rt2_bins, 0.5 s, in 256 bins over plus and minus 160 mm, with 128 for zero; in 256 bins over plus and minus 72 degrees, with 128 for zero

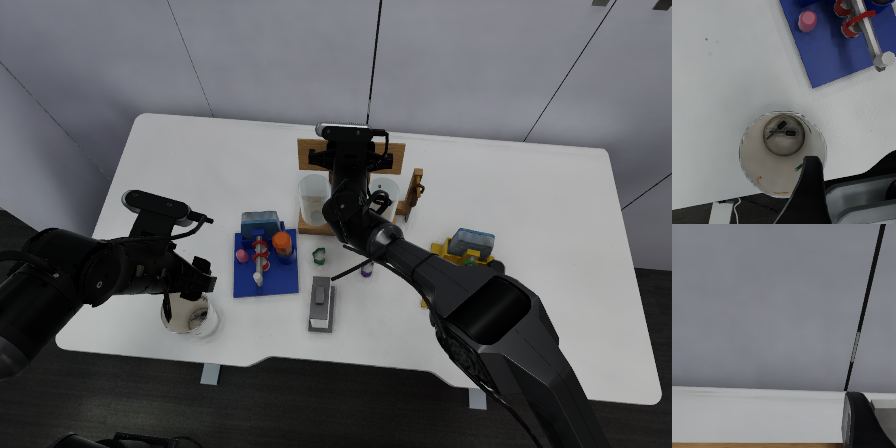R 558 38 228, 94 4 -35, 3 -100 -1, 30. L 255 257 290, 31 -6 -95, -18 -98 0, 56. Camera 83 24 858, 42 4 -91, 9 -100 0

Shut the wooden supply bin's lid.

0 107 130 131 127 131 129 191 128 128 128 128 128 128 112
